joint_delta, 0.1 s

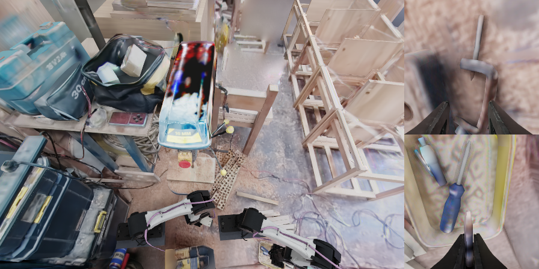R joints -120 180 74 14 5 -6, -149 -451 115, -6 8 -99, -91 41 9, 6. L joints -71 194 79 43 -3 43, 106 -48 65, 15 -26 -95, -89 38 -24, 32. Camera -108 -44 1403, 55 -3 -83, -7 -100 0

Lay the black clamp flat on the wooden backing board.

R499489510532506507494 L497514489486487500499
